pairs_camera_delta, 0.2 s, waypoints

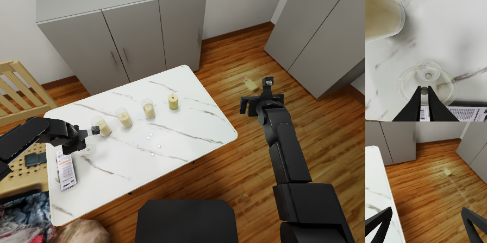R 288 -90 638, 7 -47 88, 99 -6 -11, 99. L -417 101 680, -5 40 91, 40 85 -35, 10. Base. Camera 686, 0 -50 -87

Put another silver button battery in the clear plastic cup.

R: position x=+0 y=+0 z=+0 | L: position x=-3 y=+3 z=+3 rotation rx=-0.1 ry=-0.5 rz=+0.1 grip=+13 | base forward=+0 left=+0 turn_left=+0.0
